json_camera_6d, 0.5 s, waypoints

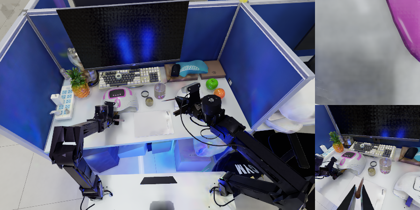R 88 -28 708, -59 -45 67, 81 -37 46, 6. L -268 74 1002, 8 -9 99, 99 12 -7, 35. Camera 886, 0 -57 -82
{"right": {"position": [0.088, -0.028, 0.708], "rotation": [-0.042, -0.813, -0.581, 0.808, -0.369, 0.458], "gripper": 0.006}, "left": {"position": [-0.268, 0.074, 1.002], "rotation": [0.111, -0.989, -0.103, 0.990, 0.119, -0.073], "gripper": 0.035}}

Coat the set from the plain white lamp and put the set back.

{"right": {"position": [0.088, -0.028, 0.708], "rotation": [-0.042, -0.813, -0.581, 0.808, -0.369, 0.459], "gripper": 0.000}, "left": {"position": [-0.236, 0.089, 0.974], "rotation": [0.092, -0.987, -0.130, 0.993, 0.100, -0.055], "gripper": 0.042}}
